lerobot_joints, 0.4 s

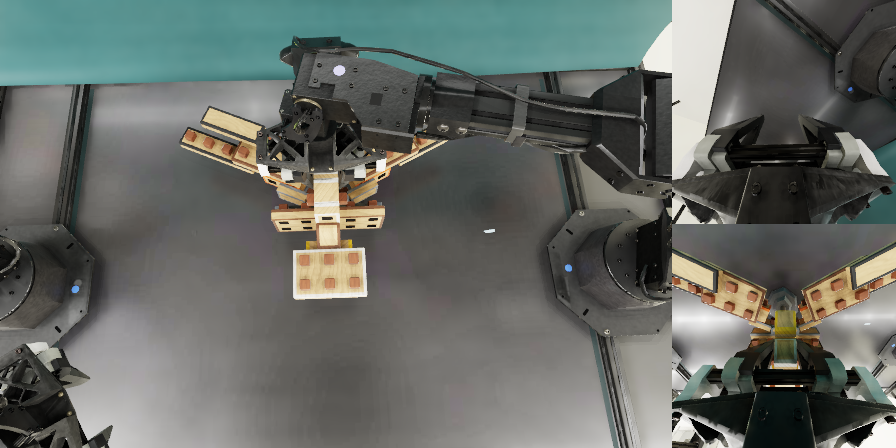R joints -14 25 -20 0 87 76, 116 -8 154, 0 -4 -100, 0 -100 4, 30. L joints -43 -17 35 0 74 106, -166 281 149, 2 2 -100, 86 52 3, 60. Camera -120 -7 704, 29 -2 -96, -3 -100 1
{"right_j1.pos": -14.5, "right_j2.pos": 25.3, "right_j3.pos": -20.0, "right_j4.pos": -0.3, "right_j5.pos": 86.8, "right_j6.pos": 75.7, "right_grip.pos": 50, "left_j1.pos": -42.9, "left_j2.pos": -17.0, "left_j3.pos": 35.1, "left_j4.pos": 0.4, "left_j5.pos": 73.5, "left_j6.pos": 106.1, "left_grip.pos": 99}

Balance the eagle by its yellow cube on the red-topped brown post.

{"right_j1.pos": -15.5, "right_j2.pos": 23.8, "right_j3.pos": -20.6, "right_j4.pos": -0.7, "right_j5.pos": 85.7, "right_j6.pos": 74.2, "right_grip.pos": 0, "left_j1.pos": -42.9, "left_j2.pos": -17.0, "left_j3.pos": 35.1, "left_j4.pos": 0.4, "left_j5.pos": 73.5, "left_j6.pos": 106.1, "left_grip.pos": 99}
